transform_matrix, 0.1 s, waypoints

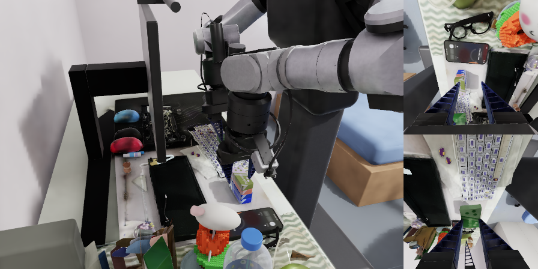R 236 28 121, -4 28 -96, -99 -13 0, 37. L 265 205 116, 0 0 -100, 100 6 0, 53. Camera 500 722 574, -22 -83 -51, -97 25 1
right matrix: 0.125 -0.991 -0.041 0.236 -0.952 -0.131 0.278 0.028 -0.281 0.004 -0.960 0.121; gripper: 0.037
left matrix: -0.058 0.998 -0.004 0.265 0.998 0.058 -0.004 0.205 -0.003 -0.004 -1.000 0.116; gripper: 0.053

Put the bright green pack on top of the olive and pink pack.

right matrix: 0.082 -0.996 -0.029 0.232 -0.957 -0.087 0.277 0.078 -0.279 0.005 -0.960 0.120; gripper: 0.000
left matrix: -0.062 0.998 -0.003 0.269 0.998 0.062 0.003 0.210 0.003 -0.003 -1.000 0.116; gripper: 0.054
